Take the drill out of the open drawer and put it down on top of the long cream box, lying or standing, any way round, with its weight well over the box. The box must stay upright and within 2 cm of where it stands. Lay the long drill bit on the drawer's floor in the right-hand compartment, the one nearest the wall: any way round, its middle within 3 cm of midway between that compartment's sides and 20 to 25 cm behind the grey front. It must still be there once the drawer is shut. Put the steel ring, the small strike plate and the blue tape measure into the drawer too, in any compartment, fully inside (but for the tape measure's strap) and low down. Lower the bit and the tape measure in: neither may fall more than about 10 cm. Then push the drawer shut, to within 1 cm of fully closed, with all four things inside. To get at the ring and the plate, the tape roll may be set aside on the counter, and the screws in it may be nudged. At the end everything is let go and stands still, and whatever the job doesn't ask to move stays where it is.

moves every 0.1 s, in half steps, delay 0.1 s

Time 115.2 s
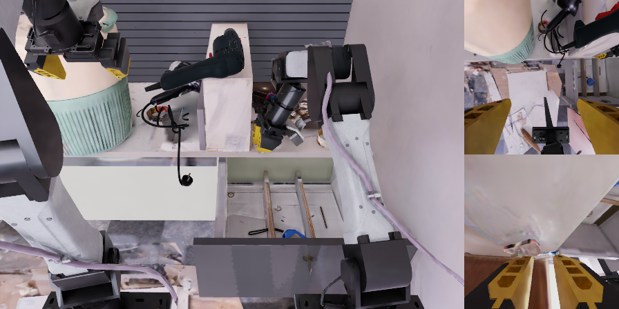C539 R517638428457590492520500402027 L438565384503588547600498498094

R505506493
R505506493
R505506493
R505506493
R505506493
R505506493
R516458504502500498500 L522518484500504500460
R526412515506500499500 L544538471502508500460
R531388510512504497500 L572560448504514500460
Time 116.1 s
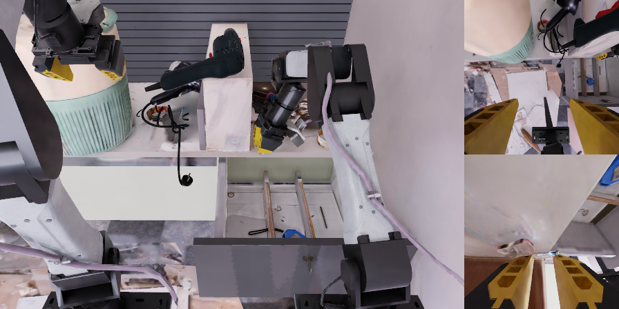C539 R518637426458590487520495402027 L439567383503588547600498496064

R532384504520508498500 L586570433506514501460
R539410442527520495500 L593578426504514498460
R540422396537532492500 L593584426504512498476
R527456372538538488500 L590588430504508500495
R510494372534540484500 L586590429504506500500
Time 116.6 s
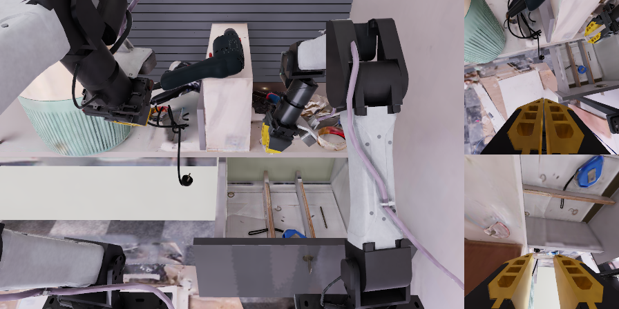C539 R522628413461592500512505401027 L461583369514586549597498476000

R481564403522530480500 L582590433504502500500
R460612427511522477500 L578590436504498500500
R456630461508518479500 L577588440506496501500
R463634476506516481500 L577588444508494499500
R479634492504514484500 L578590450510492499500
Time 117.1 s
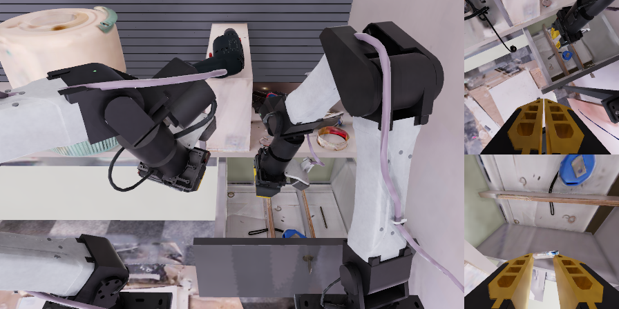C539 R515648395473595518502520402027 L484602352523585547590499457000

R489626505503512490500 L577598456508490501500
R495602526504510498500 L574610468508490503500
R494584536506504505500 L571614476508490501500
R489560541509502505500 L560612489508490503500
R485544547512502503500 L551610496506490505500
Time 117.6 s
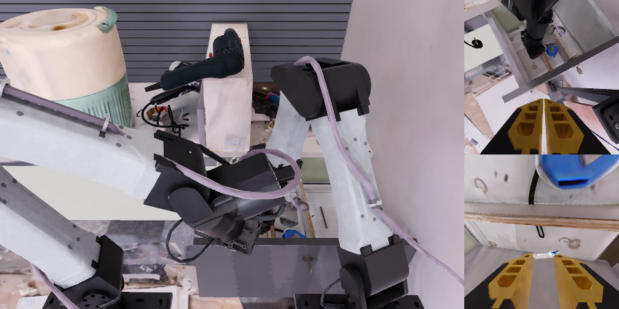C539 R513677392479596517499518402027 L506624342527583548588498453000

R484528534510502501500 L538598502505490507500
R489520525506504499500 L530588501505492507500
R489504523508504499500 L522570502505494507500
R486490531510502501500 L518558502506494505500
R486482537512502503500 L516538504506496503500
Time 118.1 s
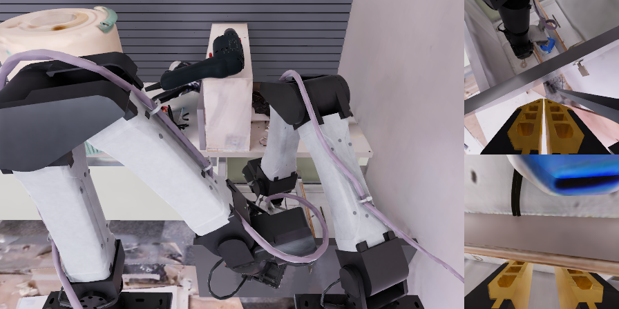C539 R513686391481597516499517401027 L515643341524584549590501455000

R488480535510502503500 L516524504504496500500
R486480535510502503500 L515508506504496498500
R486482535510502503500 L515498506506498497500
R486482535510500503500 L513494506506498497500
R486482533510500503500 L511494505506498497500
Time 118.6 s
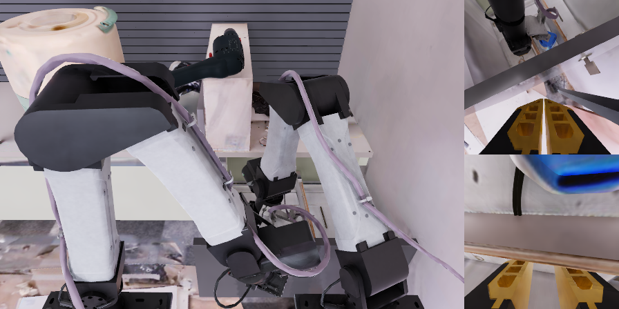C539 R513686392482597517498517401027 L516648341522584549590502456000

R488482533510500503500 L509494507506498497500
R488482531510500503500 L509494505504498496500
R488482531510500503500 L509496505
R488482531510500503500 L507496507
R488482531510500503500 L507496505
R488482531510500503500 L507496505
R489482529510500503500 L507496505
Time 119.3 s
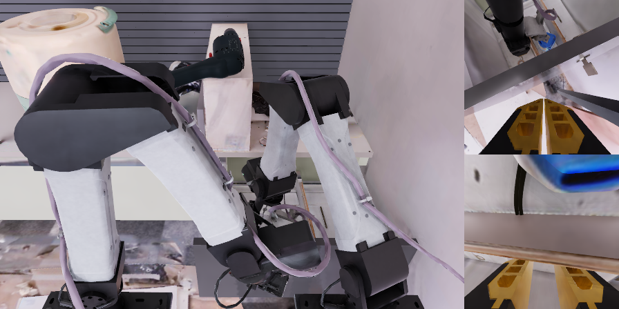C539 R513685393481597518498518402027 L517648341523584549590501456000

R491484523508500503500 L507496505
R494488515 L507496507
R494488513 L507496505
R494488513 L506496505
R494488513 L506496505
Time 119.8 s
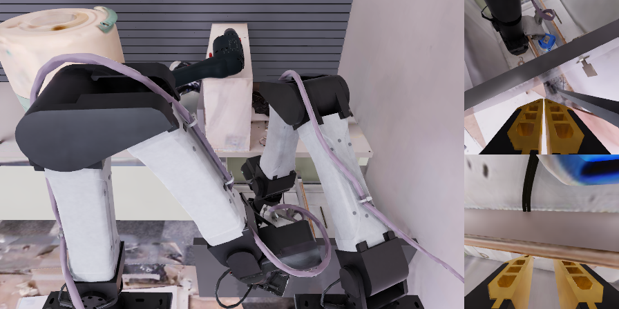C539 R512685394481596519498519402028 L517648342523584550590501456000

R494488513 L504498502
R495488511 L506498503
R497490510 L506498503
R497490510 L506498503
R497490510 L506496503
R497490510 L506496503
R497490508 L504496502
R497492508
